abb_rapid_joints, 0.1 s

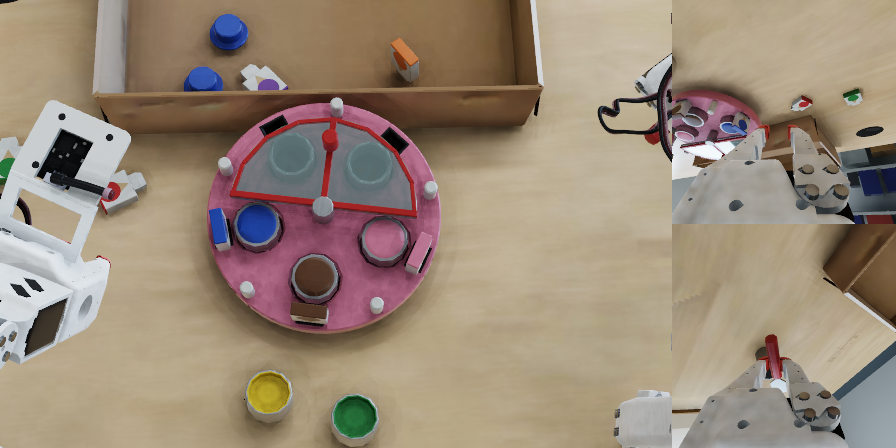R joints 5 -14 11 66 43, 237 -230 84, 43 -15 -89, 79 54 29, 9. L joints 23 -62 43 74 91, 146 132 88, 51 -24 -82, 46 89 3, 16. Camera -120 -2 700, 42 -3 -91, -4 -100 1
T_ROB_R: MoveAbsJ [5.2,-14.4,10.8,66.4,42.5], vmax, fine, tool0;
T_ROB_R: g_MoveTo 9.1;
T_ROB_L: MoveAbsJ [23.1,-62.2,43.1,73.6,91.2], vmax, fine, tool0;
T_ROB_L: g_MoveTo 16.2;

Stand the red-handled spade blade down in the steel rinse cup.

T_ROB_R: MoveAbsJ [7.7,-15.5,6.2,65.5,20.4], vmax, fine, tool0;
T_ROB_R: g_MoveTo 0.0;
T_ROB_L: g_MoveTo 15.4;
